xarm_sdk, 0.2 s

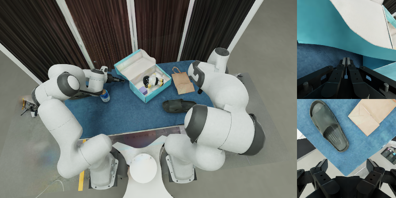R 393 -426 240, 0 0 -100, 80 -60 0, 85. L 630 134 40, 22 -76 -62, -56 -62 56, 2. Camera -137 -40 1133, 47 -3 -88, -7 -100 -1
right.set_servo_cartesian([392.9, -425.7, 239.6, 180.0, 0.2, 52.9])
right.set_gripper_position(850)
left.set_servo_cartesian([630.1, 134.5, 40.1, 137.9, -33.8, -15.4])
left.set_gripper_position(15)

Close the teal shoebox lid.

right.set_servo_cartesian([392.9, -425.7, 239.7, 180.0, 0.2, 52.9])
left.set_servo_cartesian([635.5, 124.5, 35.5, 137.8, -34.0, -15.2])
left.set_gripper_position(2)
